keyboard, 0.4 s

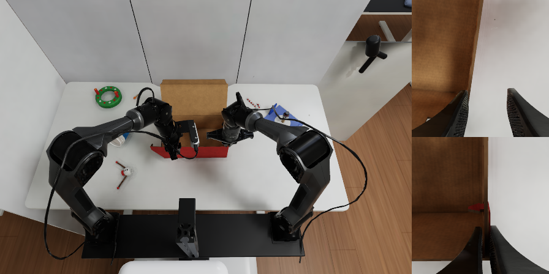R 93 836 425, 0 100 4, 100 0 2, 5. L -98 805 393, 14 99 -6, 19 -8 -98, 34. Camera 933, 1 88 48, 100 -1 0

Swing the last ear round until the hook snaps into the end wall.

R> x5 L> a20 r1 s1 k2 q41 j2 z19
